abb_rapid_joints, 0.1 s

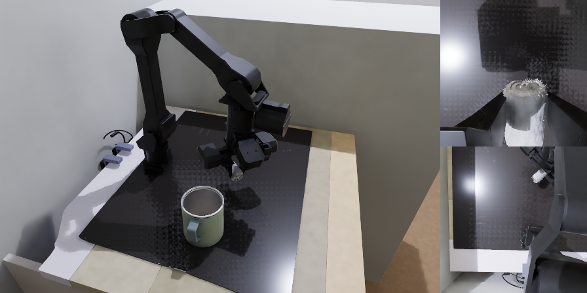R joints -8 87 54 -59 0 41, 234 -33 62, -4 1 -100, -76 -65 2, 28. Camera 374 -613 566, -24 78 -58, 95 30 0
MoveAbsJ [-8.2,87.4,54.1,-58.8,-0.1,41.0], vmax, fine, tool0;
g_MoveTo 27.7;

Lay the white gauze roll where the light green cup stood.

MoveAbsJ [-8.1,87.3,54.3,-58.9,-0.1,41.2], vmax, fine, tool0;
g_MoveTo 27.8;
